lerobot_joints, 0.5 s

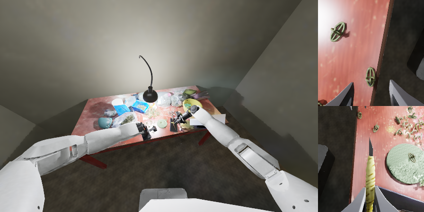R joints -37 -31 47 66 -5 2 75, 619 -104 140, -14 73 -67, 98 19 0, 10. L joints 54 45 -93 -88 38 44 21, 529 144 43, 10 -23 -97, -93 -37 -1, 41. Torso joints -204. Base. Camera 158 58 839, 70 -2 -72, -2 -100 1
{"right_j1.pos": -37.0, "right_j2.pos": -31.3, "right_j3.pos": 46.7, "right_j4.pos": 65.5, "right_j5.pos": -5.4, "right_j6.pos": 1.5, "right_j7.pos": 75.4, "right_grip.pos": 11, "left_j1.pos": 54.3, "left_j2.pos": 45.3, "left_j3.pos": -93.2, "left_j4.pos": -88.2, "left_j5.pos": 38.3, "left_j6.pos": 44.0, "left_j7.pos": 21.4, "left_grip.pos": 45, "t1.pos": -203.5, "forward.pos": 0.0, "left.pos": 0.0, "turn_left.pos": 0.0}

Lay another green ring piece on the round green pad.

{"right_j1.pos": -37.0, "right_j2.pos": -31.3, "right_j3.pos": 46.7, "right_j4.pos": 65.5, "right_j5.pos": -5.4, "right_j6.pos": 1.5, "right_j7.pos": 75.4, "right_grip.pos": 0, "left_j1.pos": 53.3, "left_j2.pos": 44.6, "left_j3.pos": -93.5, "left_j4.pos": -86.1, "left_j5.pos": 38.1, "left_j6.pos": 42.5, "left_j7.pos": 21.1, "left_grip.pos": 46, "t1.pos": -203.5, "forward.pos": 0.0, "left.pos": 0.0, "turn_left.pos": 0.0}
